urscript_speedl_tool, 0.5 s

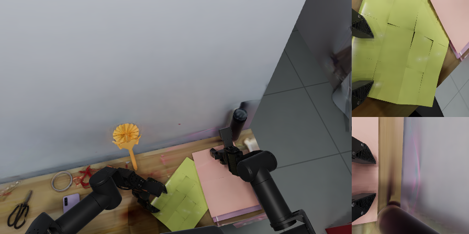R 174 1229 501, -15 82 55, 96 0 27, 52. L -91 1242 270, 50 85 -19, -37 1 -93, 75. Camera 1252, -2 88 48, 100 2 0

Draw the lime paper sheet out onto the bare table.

speedl(in_tool([0.000, 0.000, 0.000, 0.00, 0.00, 0.00]), a=5) # right
rq_move(133) # right
speedl(in_tool([0.000, 0.000, -0.006, -0.01, 0.01, 0.05]), a=5) # left
rq_move(79) # left
